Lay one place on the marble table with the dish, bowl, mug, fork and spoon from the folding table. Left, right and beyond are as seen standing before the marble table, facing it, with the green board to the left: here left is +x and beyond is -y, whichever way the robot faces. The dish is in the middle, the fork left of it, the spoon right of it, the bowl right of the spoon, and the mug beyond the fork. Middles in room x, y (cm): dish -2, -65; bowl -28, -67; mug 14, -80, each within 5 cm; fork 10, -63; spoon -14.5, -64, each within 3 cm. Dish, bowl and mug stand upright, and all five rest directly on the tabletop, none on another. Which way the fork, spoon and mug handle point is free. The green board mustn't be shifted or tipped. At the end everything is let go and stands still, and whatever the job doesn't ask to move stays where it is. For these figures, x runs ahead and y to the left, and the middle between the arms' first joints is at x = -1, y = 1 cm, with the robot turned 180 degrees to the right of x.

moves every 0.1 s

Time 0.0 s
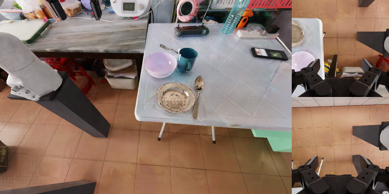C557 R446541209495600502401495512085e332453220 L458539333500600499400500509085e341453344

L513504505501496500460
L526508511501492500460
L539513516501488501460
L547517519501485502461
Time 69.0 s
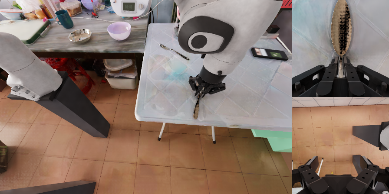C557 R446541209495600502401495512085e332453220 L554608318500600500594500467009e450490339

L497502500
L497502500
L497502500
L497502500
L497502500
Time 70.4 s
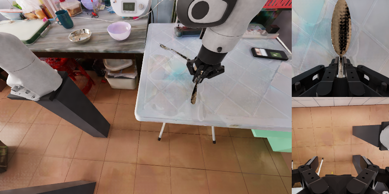C557 R446541209495600502401495512085e332453220 L549596330498600502595503468009e444481342

L461474543498497498491
L462476539498497497491
L464476538498497496491
L465476537498498496491
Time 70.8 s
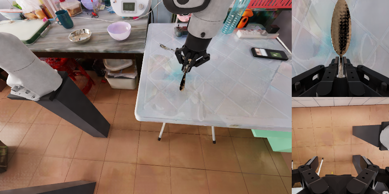C557 R446541209495600502401495512085e332453220 L539594343495600501595505470009e438473347

L465475537499498495491
L466475537499498495491
L465476537499497495491
L464476536499497495491
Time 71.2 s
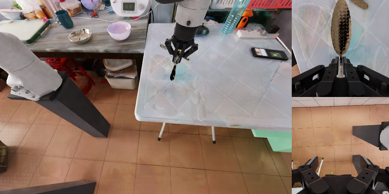C557 R446541209495600502401495512085e332453220 L531592355495600501596505472009e432468350

L464477536499497495491
L464477535499498494491
L463478535499498494491
L463478534499498494491
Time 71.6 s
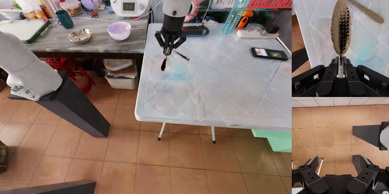C557 R446541209495600502401495512085e332453220 L522590367495600501596505473009e426463352

L462479534499497495491
L462479533499497495491
L462480533500498494491
L462480532500498494491
